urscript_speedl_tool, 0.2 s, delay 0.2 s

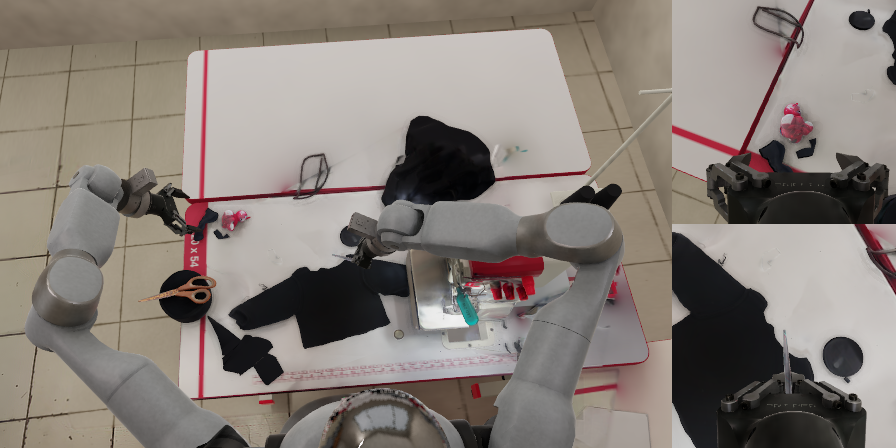R 32 1244 422, -31 95 8, 31 2 95, 7. L -381 1208 538, 46 87 21, 41 0 -91, 101. Camera 1326, -1 92 39, 100 1 0

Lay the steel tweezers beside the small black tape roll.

speedl(in_tool([0.066, 0.254, 0.081, 0.08, -0.17, -0.27]), a=5) # right
rq_move(255) # right
speedl(in_tool([0.000, 0.000, 0.000, 0.00, 0.00, 0.00]), a=5) # left
rq_move(0) # left
